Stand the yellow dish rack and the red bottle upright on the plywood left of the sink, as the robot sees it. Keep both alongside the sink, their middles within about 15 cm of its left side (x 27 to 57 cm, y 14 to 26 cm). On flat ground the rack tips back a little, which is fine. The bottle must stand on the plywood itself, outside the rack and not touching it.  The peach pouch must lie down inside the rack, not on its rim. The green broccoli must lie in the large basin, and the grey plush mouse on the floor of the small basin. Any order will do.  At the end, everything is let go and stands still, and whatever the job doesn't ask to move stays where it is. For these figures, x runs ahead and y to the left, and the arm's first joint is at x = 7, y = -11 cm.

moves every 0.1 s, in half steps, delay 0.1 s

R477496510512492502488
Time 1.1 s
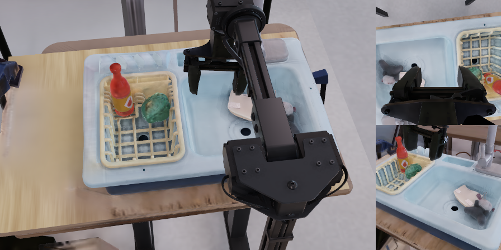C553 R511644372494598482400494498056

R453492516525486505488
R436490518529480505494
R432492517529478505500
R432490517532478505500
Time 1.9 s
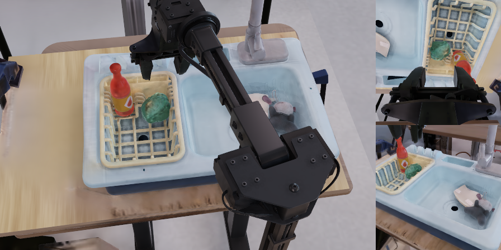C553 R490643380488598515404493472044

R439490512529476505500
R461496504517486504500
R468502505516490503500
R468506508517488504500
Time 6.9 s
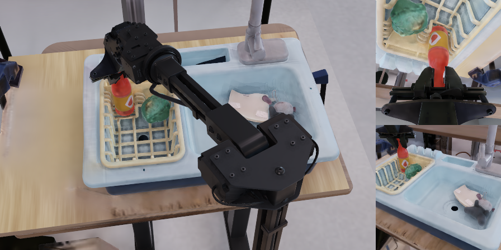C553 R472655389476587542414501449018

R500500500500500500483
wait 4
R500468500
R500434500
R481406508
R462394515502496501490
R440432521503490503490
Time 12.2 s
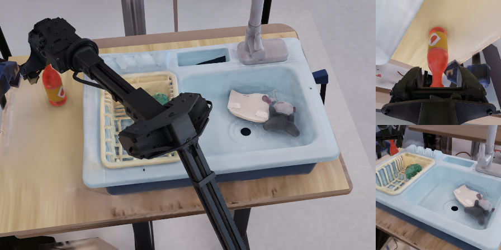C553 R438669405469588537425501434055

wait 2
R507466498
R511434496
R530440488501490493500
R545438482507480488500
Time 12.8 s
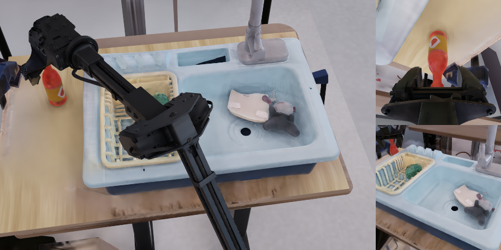C553 R440664403471589535428503431055

R560458477507476485500
R571476475505474484500
R578480480504478483500
R576476482505478484500
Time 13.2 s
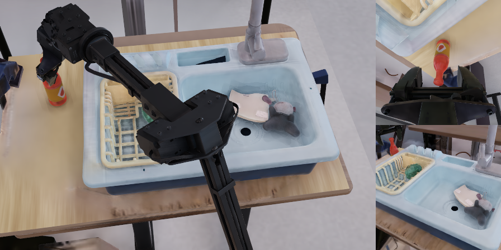C553 R451660397475592532446514417055

R573476479507476482500
R573478477507476482500
R574482475505476481500
R577482478506476479500
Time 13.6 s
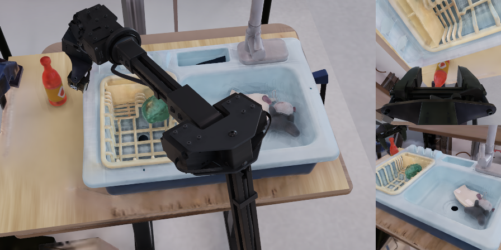C553 R461658392480593530464521409055

R576480476507476482500
R576482476507478482500
R576490476506478479500
R570496477505480481500
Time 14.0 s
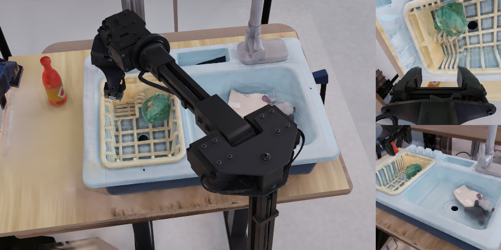C553 R475656387487594530488529405055

R548498485503488490500
R535508492503492493500
R531518494505490491500
R528520494503492493500
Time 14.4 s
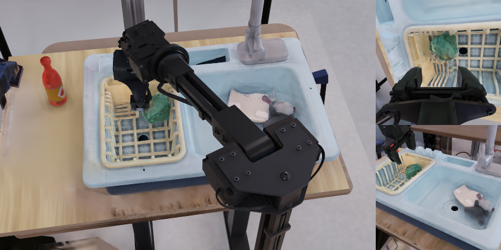C553 R483659383492595529502529404055

R523512498504494495500
R517510501504494495500
R513510503504496495500
R512508502504496495500
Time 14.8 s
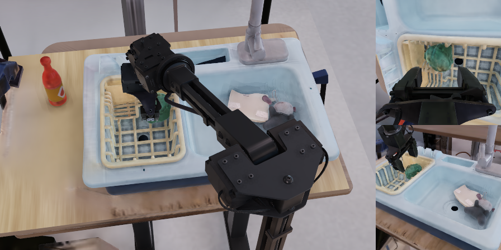C553 R485663382494595529509530405055

R509510502504496495500
R509512502504496495500
R509512502501496496500
R506506502
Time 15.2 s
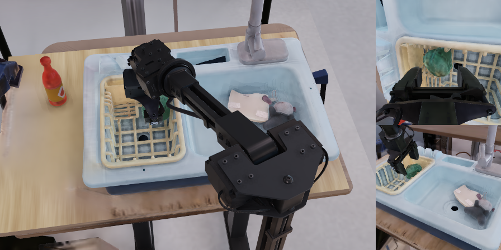C553 R486665382496595531513531406055

R506500502
R506500502
R506500502
R505500504
R506500502
R504500501
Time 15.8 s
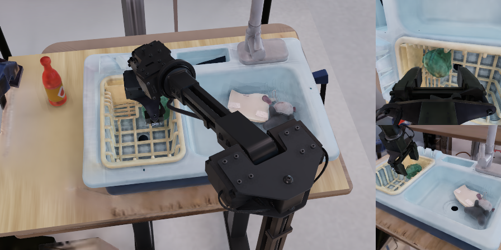C553 R486665382496595531513531406055

R503498503
R503498503
hold
hold
hold
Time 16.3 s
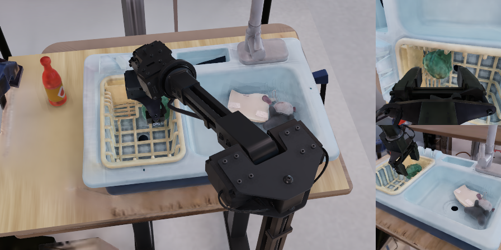C553 R487665382496595531513532406055

hold
R502512504
R502522507500502500500
R504524508
R503522505498504499500
R502518504
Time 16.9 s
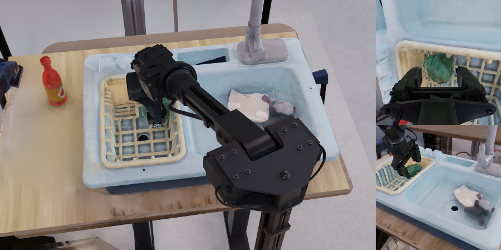C553 R487667384496594533513533407055

R500518503
R499520504
R499520504
R500518503
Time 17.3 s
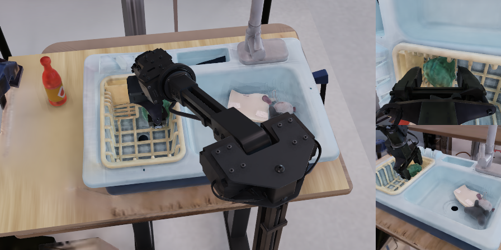C553 R487670385496594533514533407055

R500510500
R501506498
R501504498
R500504500
R500504500
hold
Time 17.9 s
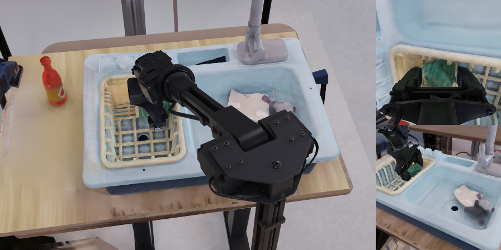C553 R487672385497594533514533407055

hold
hold
hold
R500500500500500500460
R500500500499500502460
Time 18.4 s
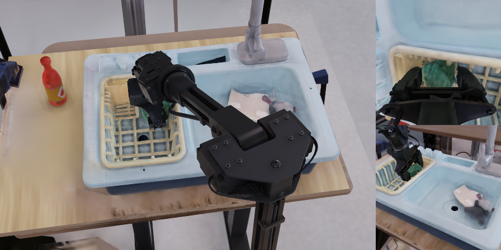C553 R487672385497595532513532406044

R499500502500500500460
R500500500500500500460
R500500500500500500460
hold
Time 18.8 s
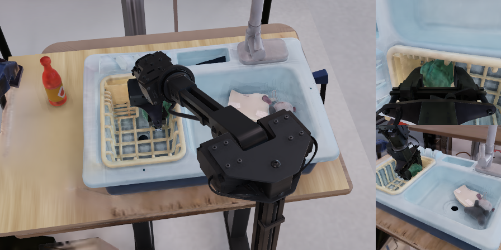C553 R487672385497595532513532406044

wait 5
R501468498
R503434500
R529416490499504502490
R555404486500510503490
R565436483500516503490
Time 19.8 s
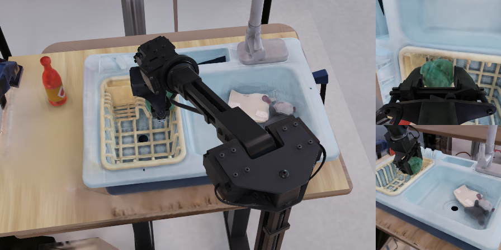C553 R491663383500596528511528405044

R558468485503516503490
R562496478497516500490
R567512474494516501490
R542508483497510500490
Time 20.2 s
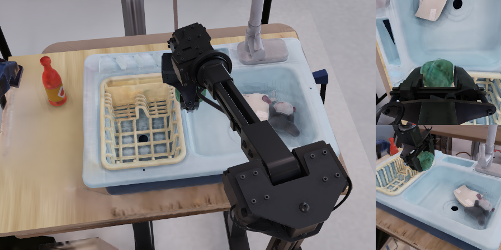C553 R504658381502596529500529404044

R530522488500506500490
R530542485499504502490
R528540487
R515534491
